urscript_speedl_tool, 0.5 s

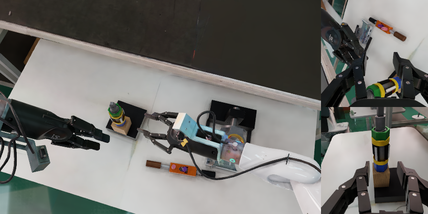R -47 729 222, -88 30 38, 40 3 91, 45. L -159 675 152, 77 63 -12, -64 73 -26, 46. Camera 931, 0 94 35, 100 0 0

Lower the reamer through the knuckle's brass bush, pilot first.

speedl(in_tool([0.052, 0.004, 0.008, 0.12, -0.09, -0.06]), a=5) # right
rq_move(138) # right
speedl(in_tool([0.019, -0.028, 0.071, 0.49, 0.06, -0.44]), a=5) # left
rq_move(135) # left
